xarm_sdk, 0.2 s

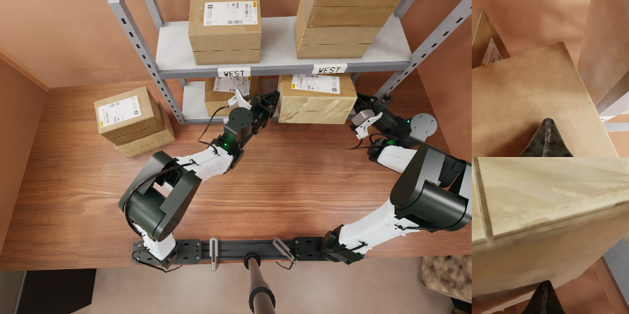R 427 -311 231, 72 69 11, 18 -34 92, 0. L 435 -95 230, 76 -65 -2, -4 -8 100, 0. Camera 50 10 786, 33 3 -94, -2 -100 -4
right.set_servo_cartesian([427.0, -311.0, 231.0, 83.4, -21.6, 136.1])
right.set_gripper_position(0)
left.set_servo_cartesian([434.8, -94.7, 229.9, 91.0, -5.2, 49.7])
left.set_gripper_position(0)

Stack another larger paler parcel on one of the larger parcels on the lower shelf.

right.set_servo_cartesian([467.4, -329.6, 218.2, 78.9, -31.0, 134.6])
left.set_servo_cartesian([472.5, -115.2, 218.1, 87.7, 2.1, 51.8])
